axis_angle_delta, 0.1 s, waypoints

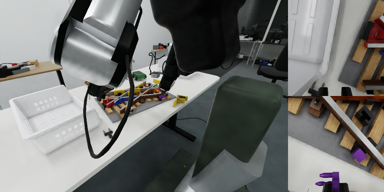R 118 -64 90, 27 9 -96, 30 -95 -1, 10. L 234 265 142, 25 7 -97, 23 -97 -1, 18. Camera -295 509 447, 62 -62 -48, -70 -71 0

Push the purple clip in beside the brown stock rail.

right position: 0.2 -1.4 0.2; rotation: 0.01 0.01 -1.00 9.1; gripper: 0.0
left position: 0.0 0.0 0.0; rotation: 0.94 -0.27 0.22 0.1; gripper: 1.7
